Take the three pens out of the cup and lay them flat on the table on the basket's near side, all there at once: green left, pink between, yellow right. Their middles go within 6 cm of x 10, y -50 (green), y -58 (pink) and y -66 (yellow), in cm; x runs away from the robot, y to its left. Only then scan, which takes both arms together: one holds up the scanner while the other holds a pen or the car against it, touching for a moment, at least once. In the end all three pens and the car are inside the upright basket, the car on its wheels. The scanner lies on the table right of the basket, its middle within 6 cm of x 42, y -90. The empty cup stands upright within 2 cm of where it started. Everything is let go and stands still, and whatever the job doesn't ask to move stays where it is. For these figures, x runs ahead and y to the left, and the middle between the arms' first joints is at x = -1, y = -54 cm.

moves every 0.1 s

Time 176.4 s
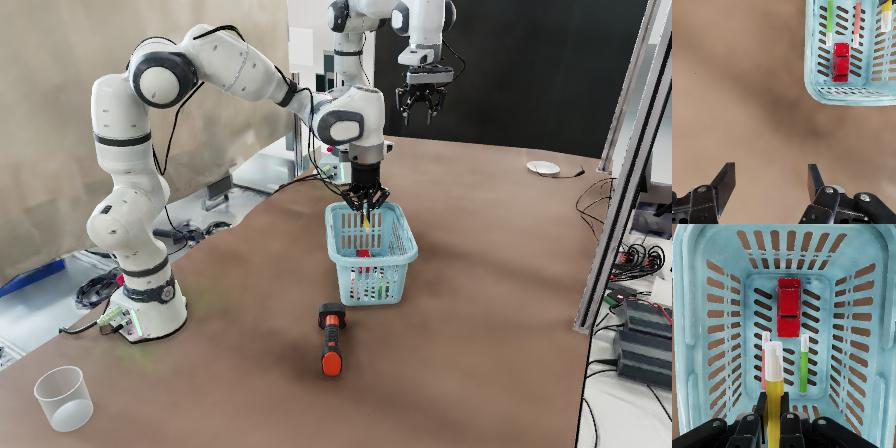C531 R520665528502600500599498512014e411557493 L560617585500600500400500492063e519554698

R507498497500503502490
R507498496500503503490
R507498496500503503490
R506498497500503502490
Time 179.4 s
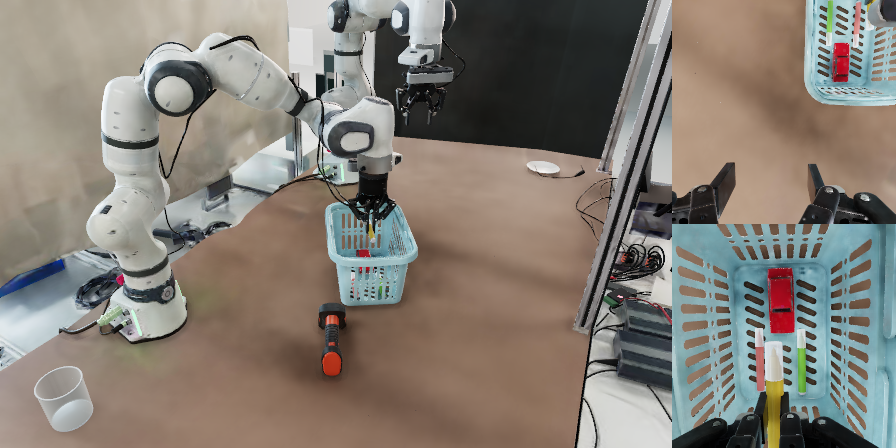C531 R523674526499600499600501507014e419561491 L560617585500600500400500492063e519554698

R499547495
R499547494
R499547492
R499549491
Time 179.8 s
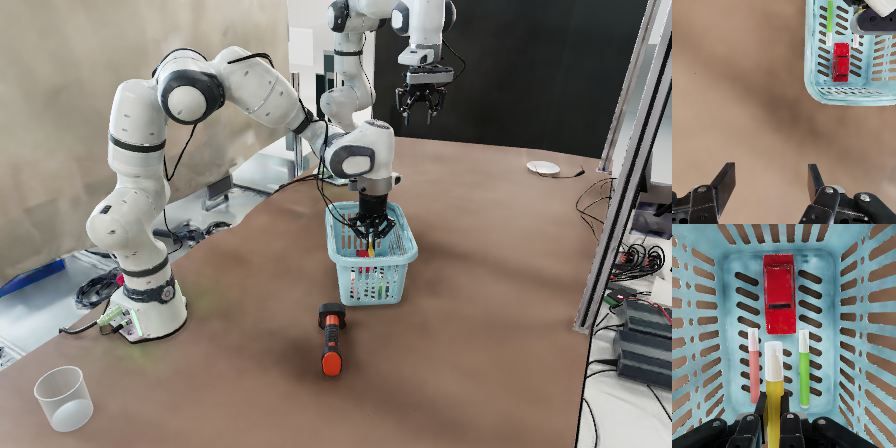C531 R524688524498600500600502507014e425564491 L560617585500600500400500492063e519554698

R499550491
R499543492
R499542493
R499540493
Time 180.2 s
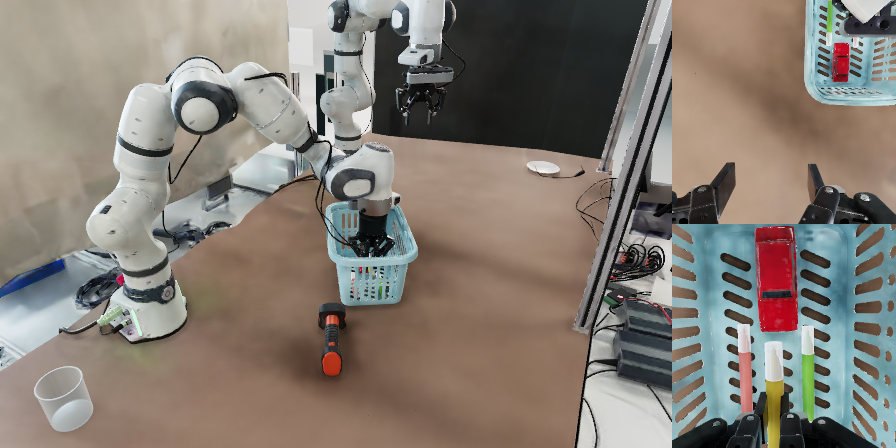C531 R524701522498600500600502507014e431568489 L560617585500600500400500492063e519554698

R498535495
R498531496
R498526498
R498523499
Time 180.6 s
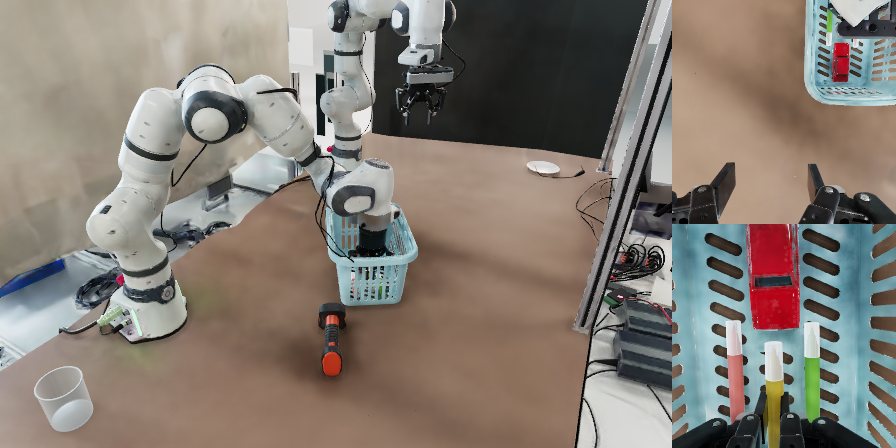C531 R524710520498600500600502507014e436572489 L560617585500600500400500492063e519554698

R498518500
R498515501
R499509501
R499505500
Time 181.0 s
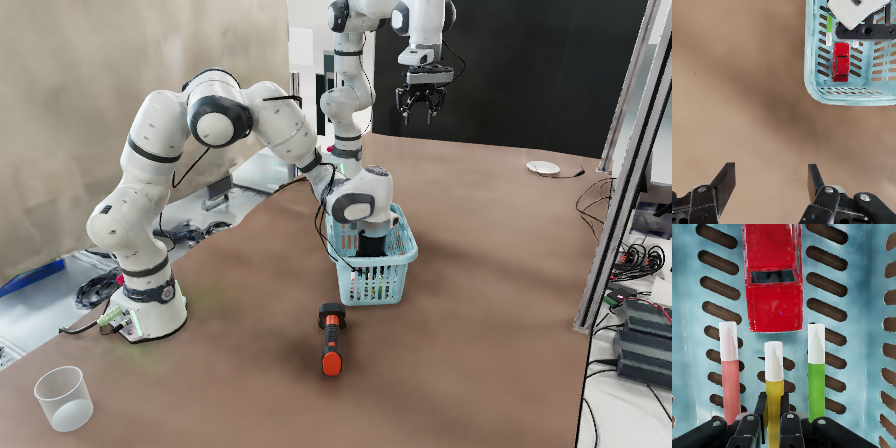C531 R524715521498600500600502507014e438574489 L560617585500600500400500492063e519554698

R499502500500500498514
R500500500500500498510
R500500500500500498510
hold
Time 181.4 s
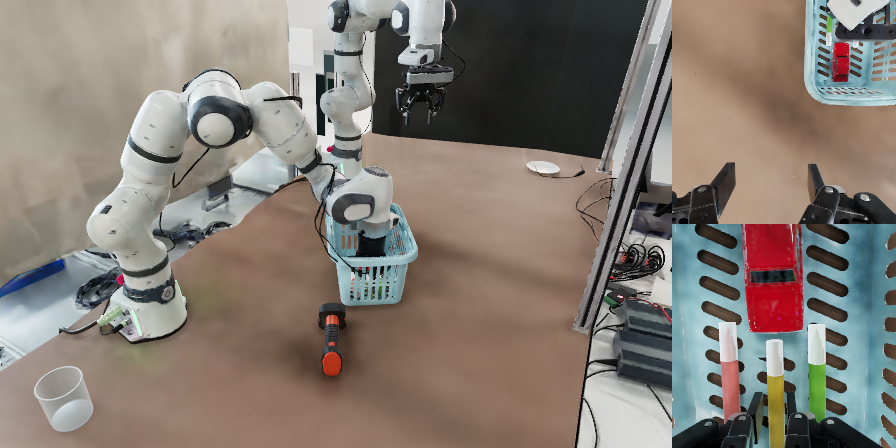C531 R523715521498600500600502507024e438574489 L560617585500600500400500492063e519554698

hold
hold
hold
R497500500
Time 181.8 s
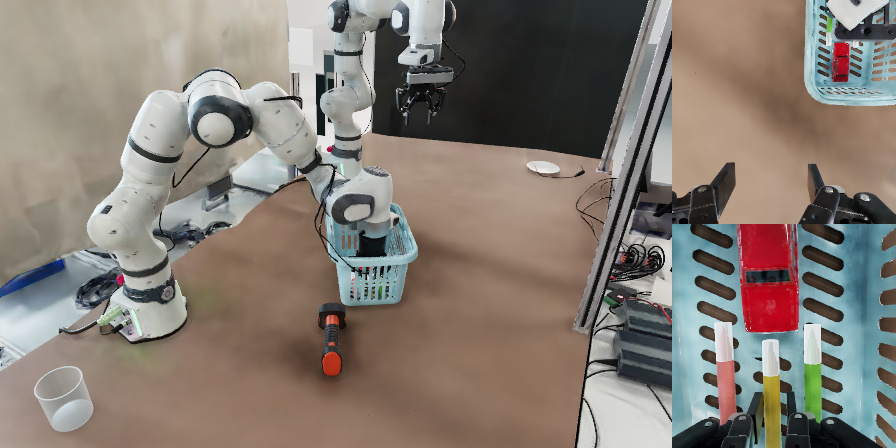C531 R524715521499600500600501507024e438574489 L560617585500600500400500492063e519554698

R496500500
R496499499
R497499499
R497487499
R497476499
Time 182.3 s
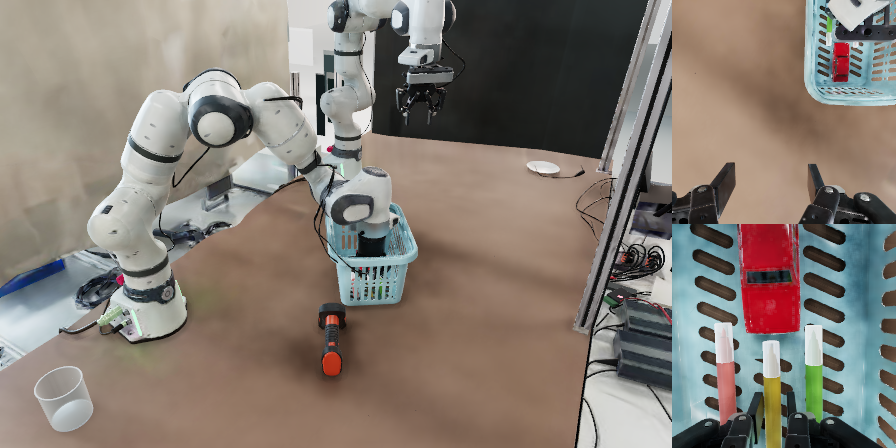C531 R524715521500600500600500507024e438574489 L560617585500600500400500492063e519554698

R497461500
R495450501
R492437503
R490428505
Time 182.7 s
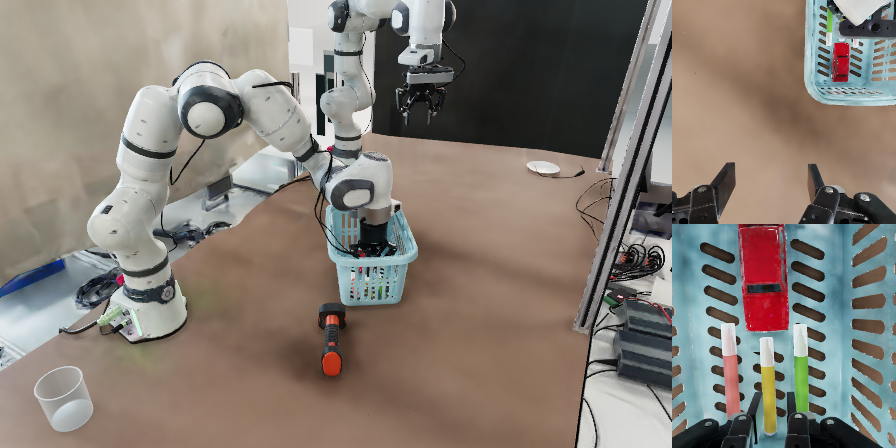C531 R526703522502600500600498506024e432569490 L560617585500600500400500492063e519554698

R489421506
R490418507501498502500
R491417507501498502500
R491418507501497503500
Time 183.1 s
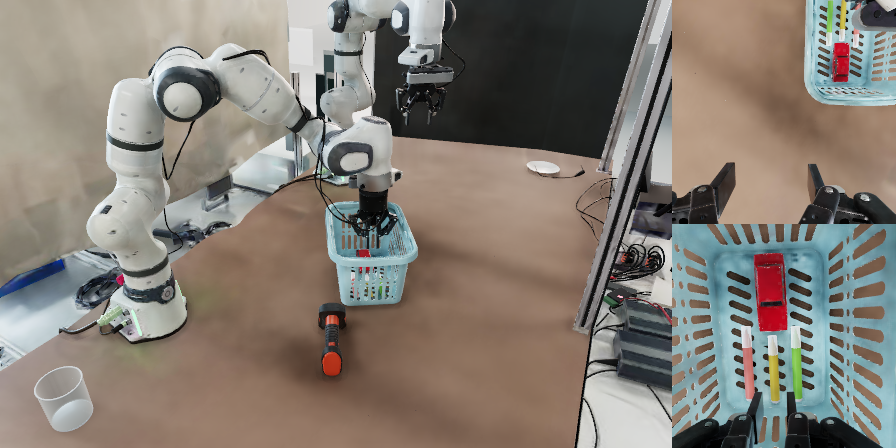C531 R525680524502600499600498505024e421562491 L560617585500600500400500492063e519554698

R491420501501497503536
R492421496502498503536
R493426482502498503534
R494429471502498503524
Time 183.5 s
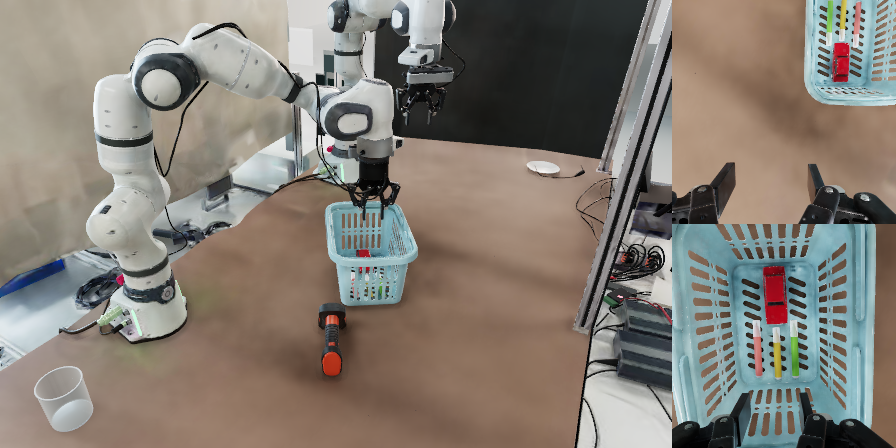C531 R525658522502600498600498505050e412558492 L560617585500600500400500492063e519554698

R494435463502497503515
R494439460502497503505
R494447464503497503500
R494452469503497502500
